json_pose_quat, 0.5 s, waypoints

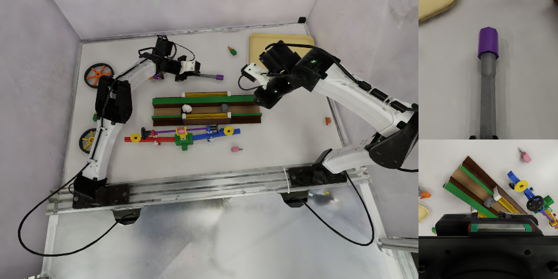R 232 -185 221, 23 28 -93, -67 74 6, 31. L 497 11 26, 2 -84 -54, -90 22 -37, 10. Camera -145 5 885, 36 -2 -93, -9 -100 -2
{"right": {"position": [0.232, -0.185, 0.221], "rotation": [0.161, -0.349, 0.919, 0.092], "gripper": 0.031}, "left": {"position": [0.497, 0.011, 0.026], "rotation": [0.249, 0.470, -0.741, 0.410], "gripper": 0.010}}

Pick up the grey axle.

{"right": {"position": [0.232, -0.185, 0.220], "rotation": [0.160, -0.348, 0.919, 0.091]}, "left": {"position": [0.497, 0.010, 0.028], "rotation": [0.254, 0.469, -0.737, 0.414], "gripper": 0.000}}
